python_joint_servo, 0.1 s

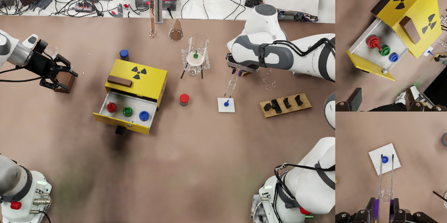R joints 57 1 -37 -131 3 131 -143, 483 -347 207, 0 1 -100, 35 94 1, 29. L joints -22 -17 19 -148 -49 114 -4, 371 341 272, -14 -75 -64, 54 -60 59, 65. Camera -198 -30 1184, 44 -1 -90, 2 -100 2
right.servo_j([0.996, 0.023, -0.649, -2.282, 0.051, 2.293, -2.490])
right.gripper.move(0.029)
left.servo_j([-0.378, -0.289, 0.336, -2.585, -0.854, 1.989, -0.069])
left.gripper.move(0.065)

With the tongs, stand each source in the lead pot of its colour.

right.servo_j([0.993, 0.016, -0.653, -2.329, 0.029, 2.356, -2.502])
right.gripper.move(0.028)
left.gripper.move(0.064)
